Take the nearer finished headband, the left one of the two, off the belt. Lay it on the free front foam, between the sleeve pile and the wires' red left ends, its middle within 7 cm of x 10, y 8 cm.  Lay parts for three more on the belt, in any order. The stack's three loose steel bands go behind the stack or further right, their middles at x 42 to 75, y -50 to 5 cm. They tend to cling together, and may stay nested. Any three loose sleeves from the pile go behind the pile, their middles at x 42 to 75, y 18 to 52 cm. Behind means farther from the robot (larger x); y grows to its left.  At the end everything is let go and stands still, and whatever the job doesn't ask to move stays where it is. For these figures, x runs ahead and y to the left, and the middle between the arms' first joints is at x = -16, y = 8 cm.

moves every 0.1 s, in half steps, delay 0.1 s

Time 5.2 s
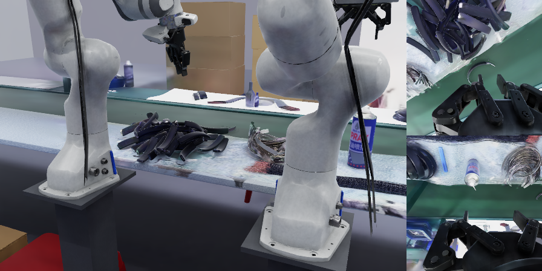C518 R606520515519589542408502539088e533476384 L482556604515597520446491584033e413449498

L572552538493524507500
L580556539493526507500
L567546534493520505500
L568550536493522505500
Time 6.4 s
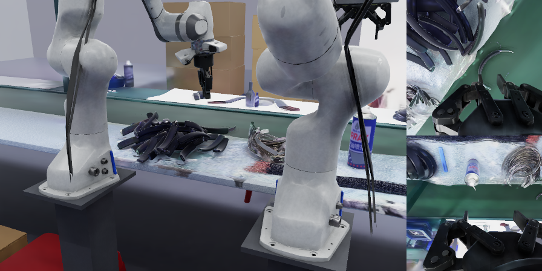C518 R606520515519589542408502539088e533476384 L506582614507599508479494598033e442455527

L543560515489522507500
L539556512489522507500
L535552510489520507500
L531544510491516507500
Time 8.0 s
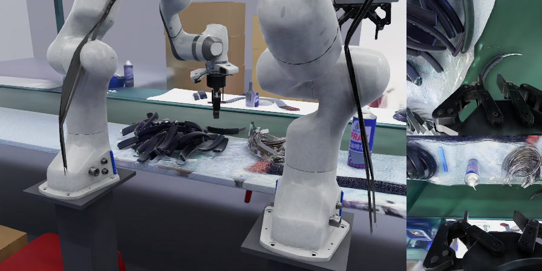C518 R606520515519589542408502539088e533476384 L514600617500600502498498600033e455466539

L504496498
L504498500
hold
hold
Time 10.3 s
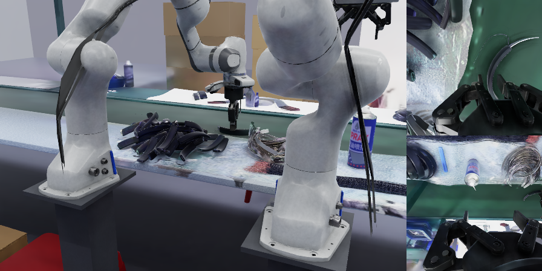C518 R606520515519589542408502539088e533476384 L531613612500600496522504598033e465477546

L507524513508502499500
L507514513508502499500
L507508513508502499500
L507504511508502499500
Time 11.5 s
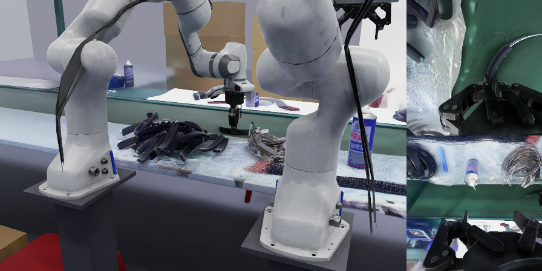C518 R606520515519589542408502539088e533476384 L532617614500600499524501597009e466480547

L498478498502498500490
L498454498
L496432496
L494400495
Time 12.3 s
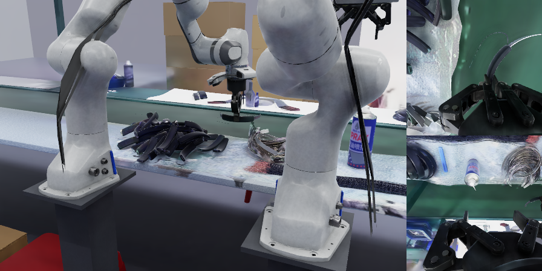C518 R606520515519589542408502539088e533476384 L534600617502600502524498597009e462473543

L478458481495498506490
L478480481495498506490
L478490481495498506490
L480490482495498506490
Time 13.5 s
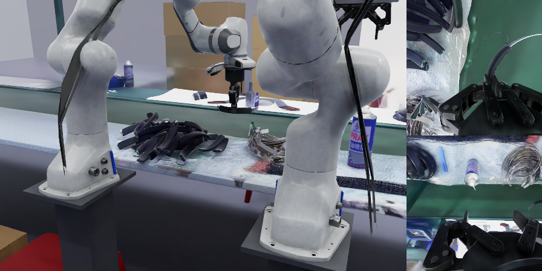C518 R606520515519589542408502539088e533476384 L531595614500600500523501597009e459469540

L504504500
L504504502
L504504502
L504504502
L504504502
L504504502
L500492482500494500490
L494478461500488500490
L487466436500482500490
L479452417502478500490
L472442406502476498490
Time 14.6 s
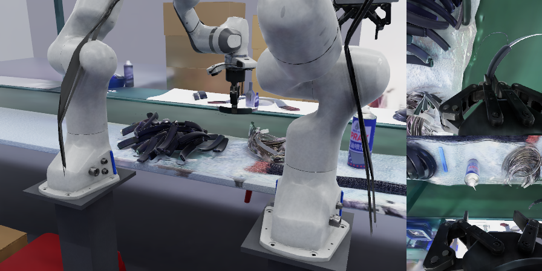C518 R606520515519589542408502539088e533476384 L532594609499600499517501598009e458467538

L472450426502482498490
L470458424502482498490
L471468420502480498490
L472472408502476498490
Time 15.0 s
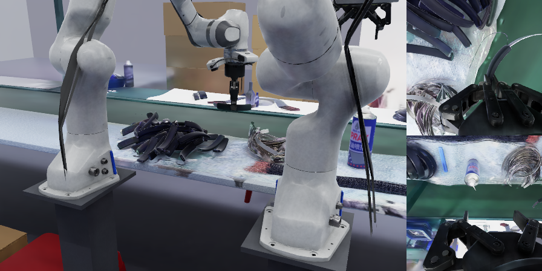C518 R606520515519589542408502539088e533476384 L529588598499600499507502600009e454461530

L478476423504480496490
L485482420504480496490
L485488416504480496490
L486492408504478496490
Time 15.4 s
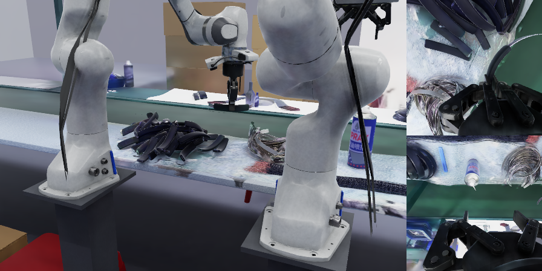C518 R606520515519589542408502539088e533476384 L526585585498600498495502600009e449456523

L491494422505482494490
L491494420505482494490
L491494418505480494490
L490496408505478494490
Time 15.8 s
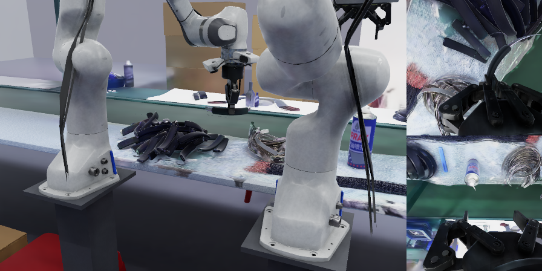C518 R606520515519589542408502539088e533476384 L525586574498600498486502599009e446454519

L495494423505482494490
L495494421505482494490
L493494419505480494490
L494496409505478494490
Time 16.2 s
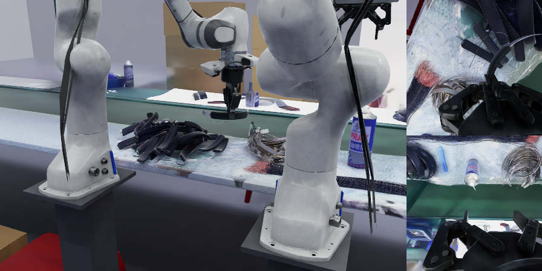C518 R606520515519589542408502539088e533476384 L525587562497600498476502597009e442452515

L495496423505482494490
L495494421505482494490
L495494419505480494490
L494496411505478494490
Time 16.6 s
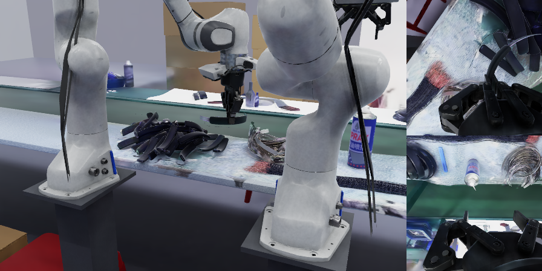C518 R606520515519589542408502539088e533476384 L523588548497600498465501594009e439451510

L496496425505482494490
L497498421505482492490
L499502419505478492490
L498506411503476492490
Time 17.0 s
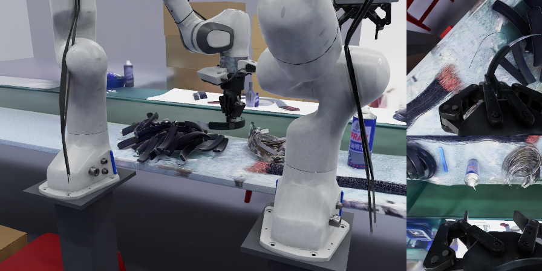C518 R606520515519589542408502539088e533476384 L523589538497600499457500590009e437450507

L500504426503480494490
L503522434501486494490
L511540441501492492490
L513560439501494492490
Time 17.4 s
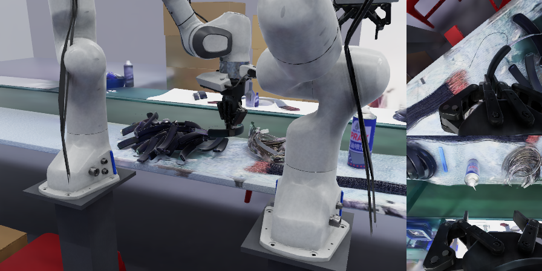C518 R606520515519589542408502539088e533476384 L522591526497600500449499586009e438450505

L514556451501496494490
L517570460
L519578470
L521578478
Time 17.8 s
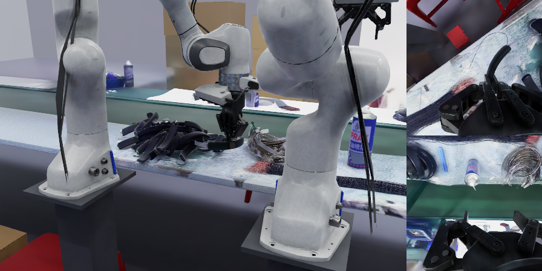C518 R606520515519589542408502539088e533476384 L522599520498600499447499585009e442451506

L518576482
L520568486
L521552492
L523538496
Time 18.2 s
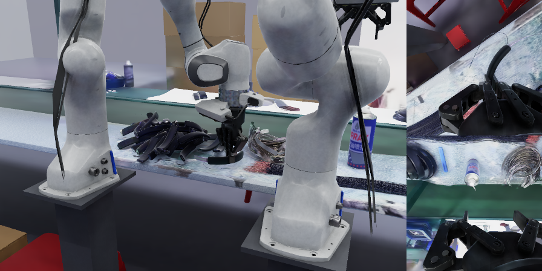C518 R606520515519589542408502539088e533476384 L522611517497600500447499585009e452455510

L522522498
L522510498501502494490
L520504498501502494525
L520502498501502494525
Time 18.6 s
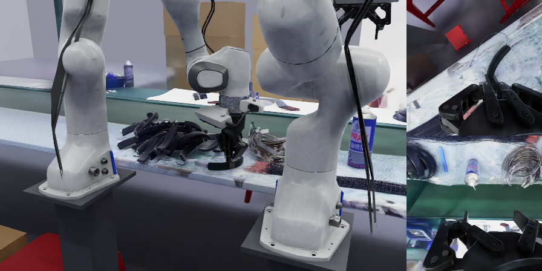C518 R606520515519589542408502539088e533476384 L522613517497600499447499585010e455457511

L518502498501502494525
L518502498501502494516
L514490500500496496507
L510476501500490498500
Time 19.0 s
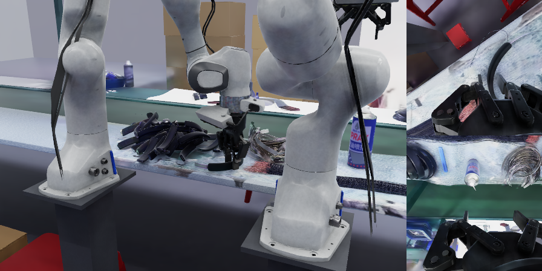C518 R606520515519589542408502539088e533476384 L523613517499600499447500585035e455457511

L504450504502480500500
L499426506502470500500
L486408521502460502500
L476398532502454504500
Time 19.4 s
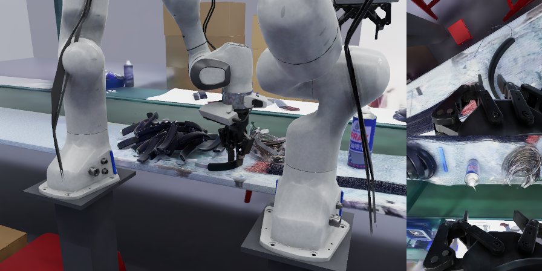C518 R606520515519589542408502539088e533476384 L526608519501600500437500578034e451455510

L464410552500452504500
L456426572500450504500
L457450562500462504500
L450472567497462506500
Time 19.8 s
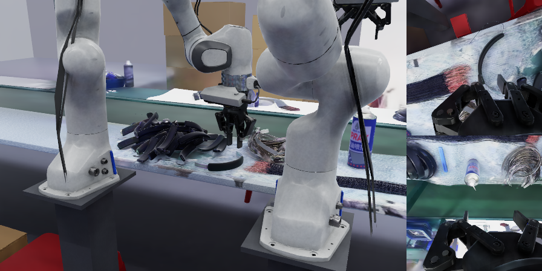C518 R606520515519589542408502539088e533476384 L525598526500600502423499564034e443452507

L448484567497462506500
L453490557497466506500
L456496555498468504500
L458500548498472504500
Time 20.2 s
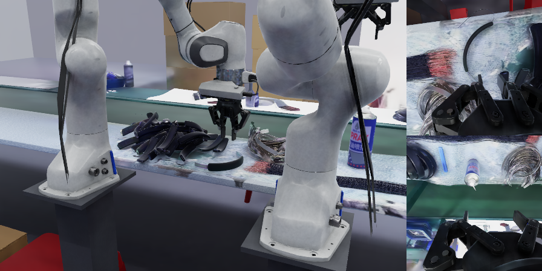C518 R606520515519589542408502539088e533476384 L520596538499600502412498548034e441451509

L463502540498474504500
L466504534498478504500
L473504527498482504500
L475506521498486504500
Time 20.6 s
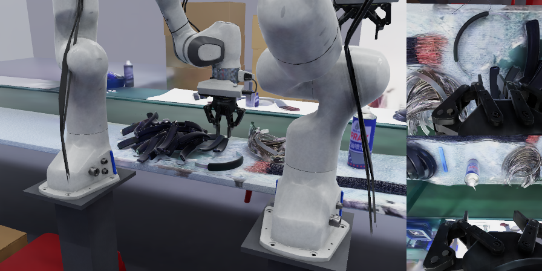C518 R606520515519589542408502539088e533476384 L517597544498600501408498539034e440451510

L478506518498488504500
L482508518498488504500
L482506518500490502500
L484506520500490502500
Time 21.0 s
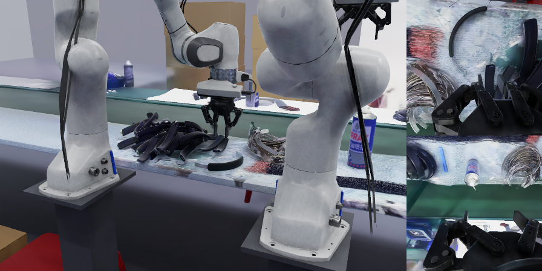C518 R606520515519589542408502539088e533476384 L515598547497600501405497533034e441451511

L488506519500492502500
L490504515500494502500
L493502511
L495500508
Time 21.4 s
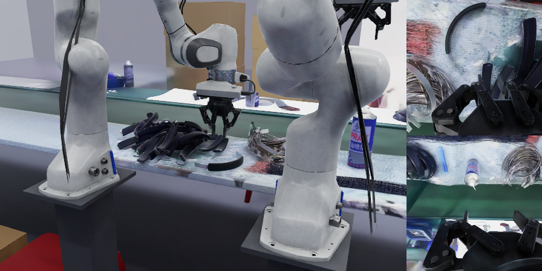C518 R606520515519589542408502539088e533476384 L514599548497600501405497530034e441452512

L497500508
L497498508
L497500506
hold
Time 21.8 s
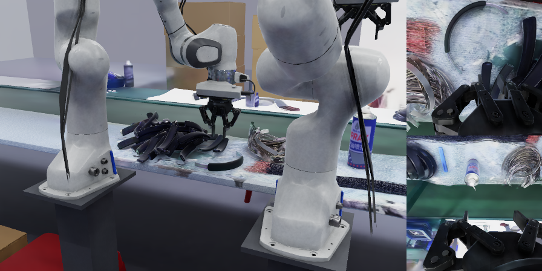C518 R606520515519589542408502539088e533476384 L514599549497600501404497529034e441452512

hold
hold
hold
hold
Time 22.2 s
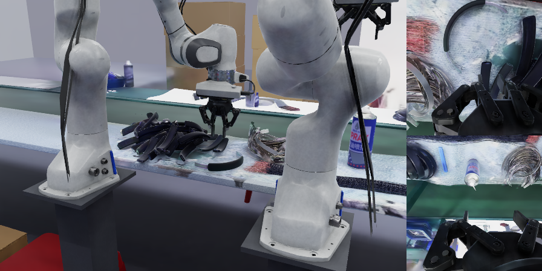C518 R606520515519589542408502539088e533476384 L514599549497600501404497529034e441452512

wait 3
L498520500
L496542500
L496564500
L500578500
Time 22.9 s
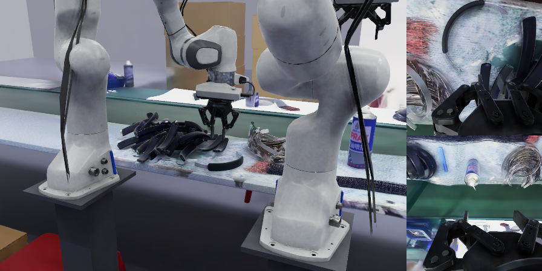C518 R606520515519589542408502539088e533476384 L513601549496600500404496529034e443452513

L502572500
L502562502
L504542504
L505528509
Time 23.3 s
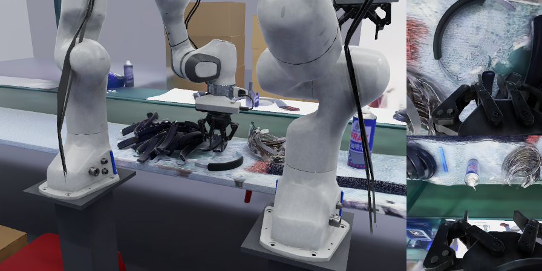C518 R606520515519589542408502539088e533476384 L512611548495600500404495529034e450456518

L505514509
L505506511
L505502509
L503500508
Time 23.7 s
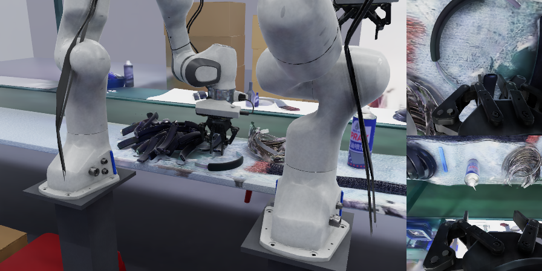C518 R606520515519589542408502539088e533476384 L512614548495600499404495529034e453457520

L503500508504500498465
L501500506504500498465
L502502504502500498468
L502502498500500498475
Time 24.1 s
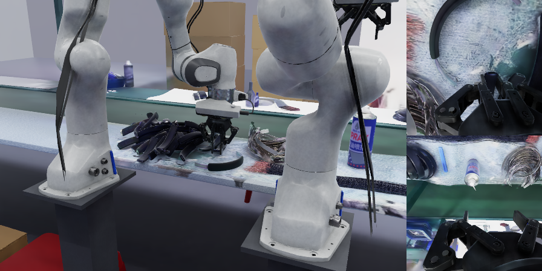C518 R606520515519589542408502539088e533476384 L513613549495600501404495529024e453457520

L501502494500502500475
L501500494500502500475
L501500494500506500490
L501498494500512500490
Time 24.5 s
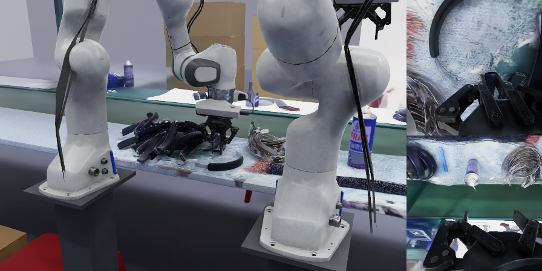C518 R606520515519589542408502539088e533476384 L513614549495600501404495529024e453457520

L500496496500522500490
L498492498500532500490
L496476502500538500490
L496460502498542500490
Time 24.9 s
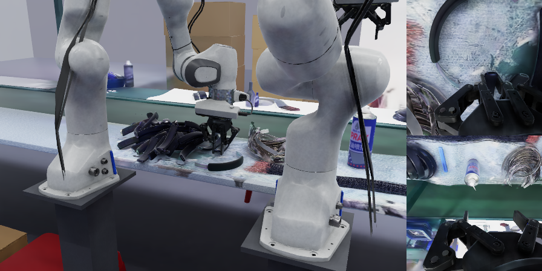C518 R606520515519589542408502539088e533476384 L513613549495600502407495537024e453457519

L496414504498532500490
L492374503500520500490
L484362502498510502490
L482364500
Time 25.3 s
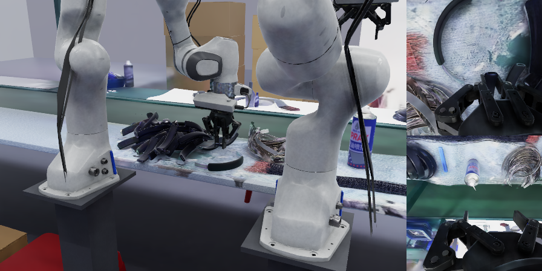C518 R606520515519589542408502539088e533476384 L516606549497600503413496550024e448454516

L476404497
L474444495
L475474493496502504490
L475490491495502506490
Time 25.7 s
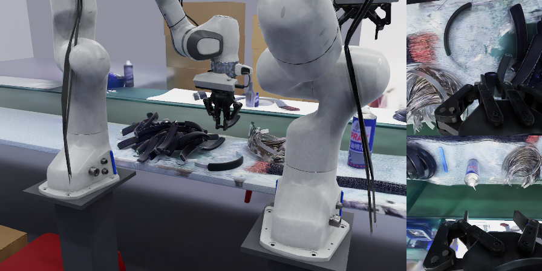C518 R606520515519589542408502539088e533476384 L516592550498600504414496551024e437450510

L477494493495502506490
L479492494495502506490
L482490498
L488488499
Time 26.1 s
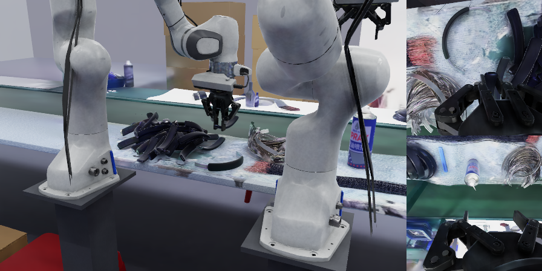C518 R606520515519589542408502539088e533476384 L514592549496600502414495551024e436450509

L494490499
L498494498
hold
hold
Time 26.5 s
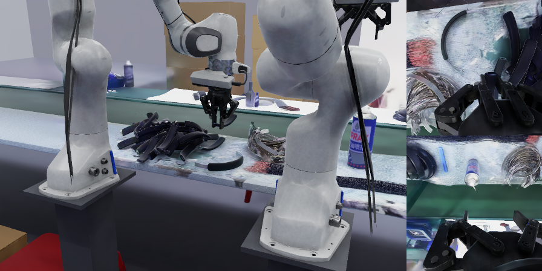C518 R606520515519589542408502539088e533476384 L513591549496600502415495552024e435450508

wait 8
L501502524
L503502547500498498490
L504502575500496498490
L507504597
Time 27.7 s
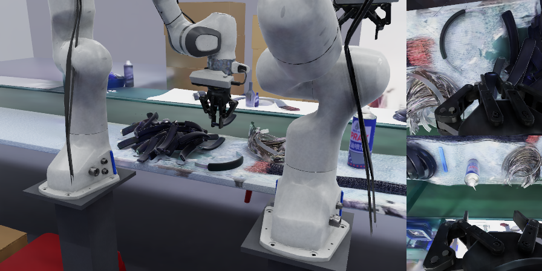C518 R606520515519589542408502539088e533476384 L512591551496600502414495551024e435450509

L508506606500496500490
L510508608
L512510608502498502490
L510508608502498502490
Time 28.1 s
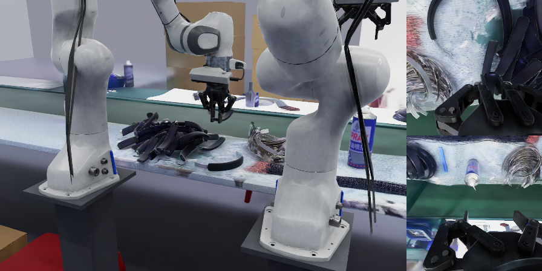C518 R606520515519589542408502539088e533476384 L512590565497600502412497548024e437451513

L509508583
L507508585
L506506589502500504490
L505506601
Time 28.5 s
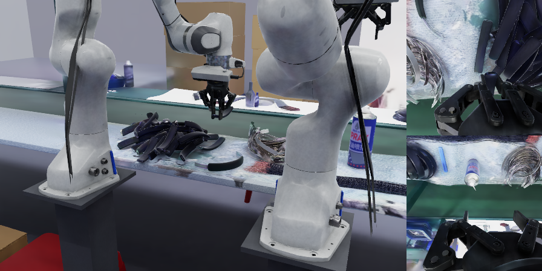C518 R606520515519589542408502539088e533476384 L513591577498600502411497546024e441453518

L503506585
L502508589502500504490
L504508591502498504490
L505506601
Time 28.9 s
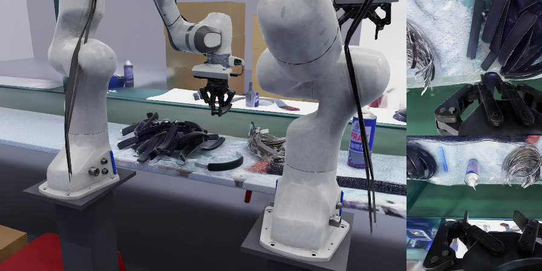C518 R606520515519589542408502539088e533476384 L513590588498600502411497545024e444455523

L505506583
L504518587500500504490
L504528589500498504490
L505536597
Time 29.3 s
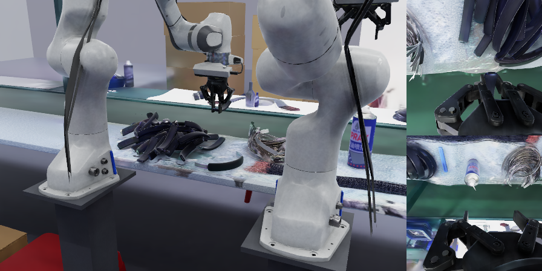C518 R606520515519589542408502539088e533476384 L513591601498600503410497543024e447458530

L505532579
L506546573500498502490
L506560569
L508572575500496502490
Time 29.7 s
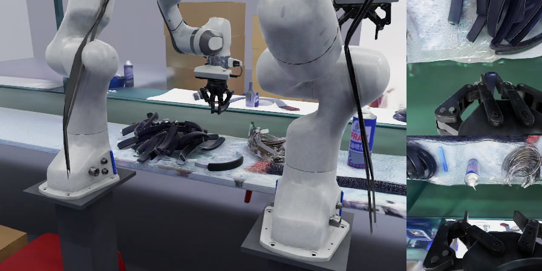C518 R606520515519589542408502539088e533476384 L513596611497600503409496542024e451463536

L509560563
L509572559
L512580554
L513570546
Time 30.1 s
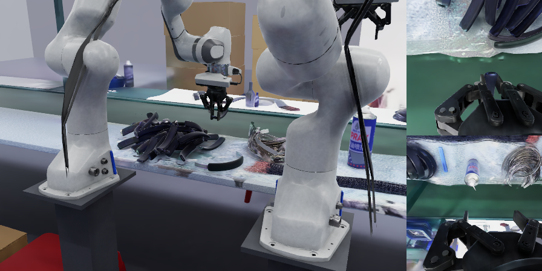C518 R606520515519589542408502539088e533476384 L513605617496600502408495540024e456469543

L510566537
L511558531
L509546525
L507538523
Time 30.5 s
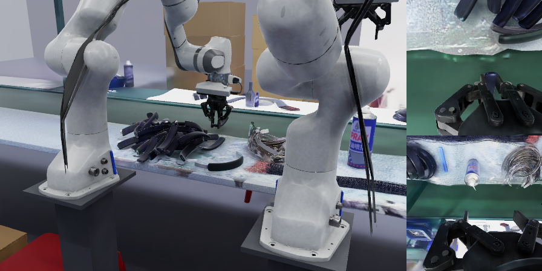C518 R606520515519589542408502539088e533476384 L513613620495600501408495540024e459473547

L508526521
L506516519
L506510519504500496519
L504508517504500496519
